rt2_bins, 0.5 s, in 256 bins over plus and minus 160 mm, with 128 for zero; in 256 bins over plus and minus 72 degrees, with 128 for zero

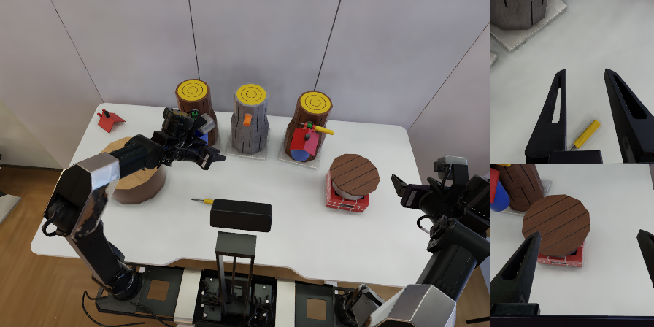R 232 -379 282, 88 8 -48, 5 -100 -7, 83. L 334 92 157, 42 -66 -62, -71 -66 22, 34. Camera -154 -17 865, 55 4 -83, 10 -99 3

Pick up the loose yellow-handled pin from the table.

0 128 128 128 128 128 128 33 86 161 74 153 124 67 165
